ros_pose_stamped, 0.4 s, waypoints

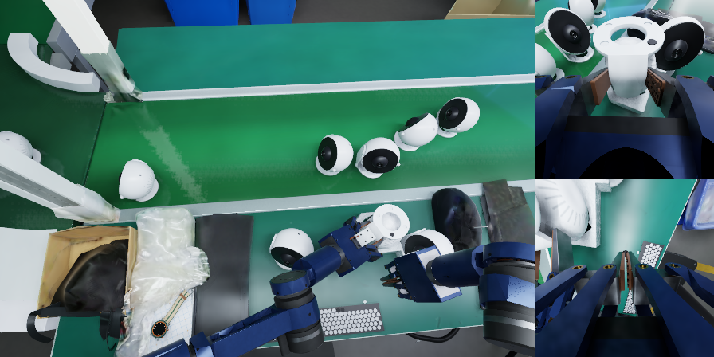R 389 -279 140, -2 3 -100, -96 -27 1, 3. L 500 -268 119, 35 -70 -63, -89 -46 1, 44. Camera 367 1 780, 40 -2 -92, -3 -100 1
right_pose: {position: {x: 0.3894, y: -0.2788, z: 0.1397}, orientation: {x: -0.797, y: 0.604, z: 0.017, w: 0.007}}
right_gripper: {position: 0.0025}
left_pose: {position: {x: 0.5002, y: -0.2679, z: 0.1192}, orientation: {x: 0.771, y: -0.467, z: 0.367, w: 0.230}}
left_gripper: {position: 0.0438}

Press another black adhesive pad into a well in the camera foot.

right_pose: {position: {x: 0.4596, y: -0.3218, z: 0.1669}, orientation: {x: -0.796, y: 0.605, z: 0.019, w: 0.004}}
right_gripper: {position: 0.0000}
left_pose: {position: {x: 0.5003, y: -0.2677, z: 0.1191}, orientation: {x: 0.771, y: -0.467, z: 0.367, w: 0.230}}
left_gripper: {position: 0.0384}
